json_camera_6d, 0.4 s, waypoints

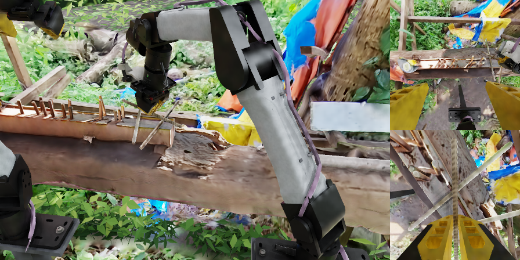R -119 -53 812, -21 71 67, 61 -44 66, 8. L -352 -212 668, 6 47 88, 99 8 -11, 94. Camera 516, 0 -82 -57
{"right": {"position": [-0.119, -0.053, 0.812], "rotation": [-0.763, -0.549, 0.342, 0.610, -0.435, 0.662], "gripper": 0.008}, "left": {"position": [-0.352, -0.212, 0.668], "rotation": [0.127, -0.881, 0.456, 0.990, 0.085, -0.113], "gripper": 0.094}}

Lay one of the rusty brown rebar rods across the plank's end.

{"right": {"position": [-0.120, -0.058, 0.808], "rotation": [-0.431, -0.707, 0.561, 0.893, -0.246, 0.376], "gripper": 0.000}, "left": {"position": [-0.352, -0.212, 0.668], "rotation": [0.127, -0.881, 0.456, 0.990, 0.085, -0.113], "gripper": 0.094}}
